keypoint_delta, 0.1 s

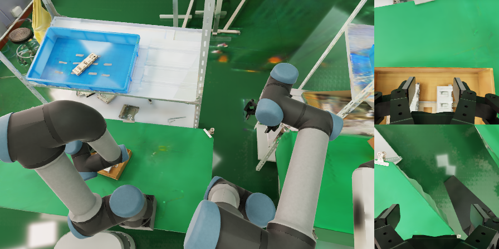R 311 754 458, 1 100 -2, 71 -3 -71, 85. L -409 1069 506, 16 89 43, 94 -1 -34, 47. Camera 1311, 2 86 51, 100 -3 0

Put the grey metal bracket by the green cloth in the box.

R500500500 L491510541505499504496500504
